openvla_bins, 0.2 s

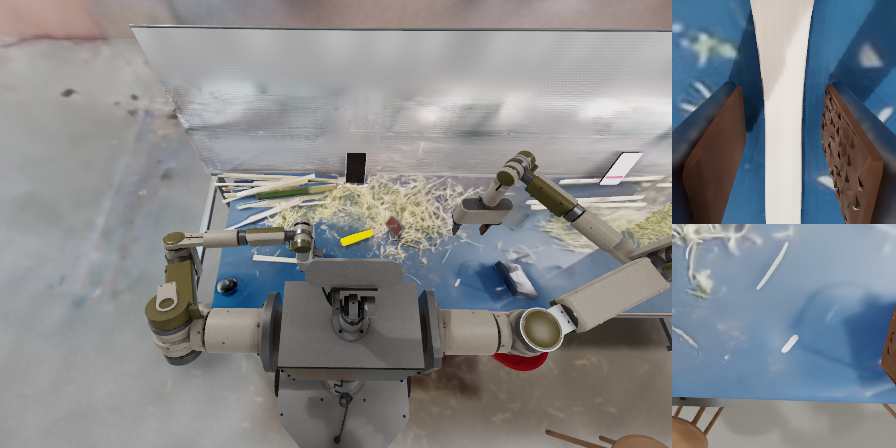R 439 21 1159, 0 48 88, 100 -1 1, 84. L -104 139 1326, 0 47 88, -9 88 -47, 30. Camera 1248, 0 -47 -88

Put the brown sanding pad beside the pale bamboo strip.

128 128 128 128 128 128 255 128 128 128 128 128 128 94
